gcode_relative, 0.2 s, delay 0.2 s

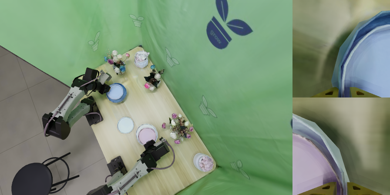R 259 -165 58, 24 25 -94, 6 -97 -24, 8. L 167 306 68, 49 -4 -87, 40 -88 26, 7. Camera 251 -92 1035, 11 21 -97, 88 -47 0

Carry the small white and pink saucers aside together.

T1 G91 G1 X2.1 Y-26.1 Z-1.0 A0.2 B0.2 C-3.6 S0.0
T2 G91 G1 X9.6 Y-11.5 Z-0.2 A0.7 B0.1 C-1.9 S0.0
